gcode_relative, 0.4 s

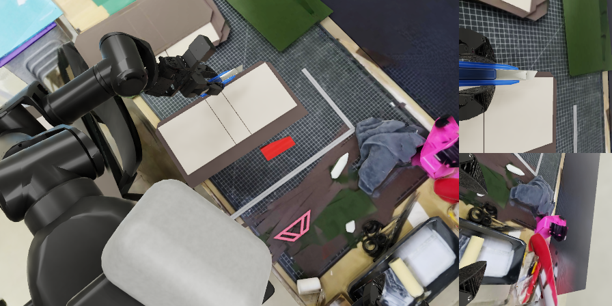R 379 -332 201, 79 22 -58, 27 -96 1, 92. L 414 349 62, 62 -8 -78, -12 -99 0, 31. Camera 149 -19 1024, 15 18 -97, 77 -64 0

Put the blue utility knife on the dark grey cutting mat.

T2 G91 G1 X23.8 Y33.1 Z-44.1 A0.5 B0.0 C2.0 S0.0
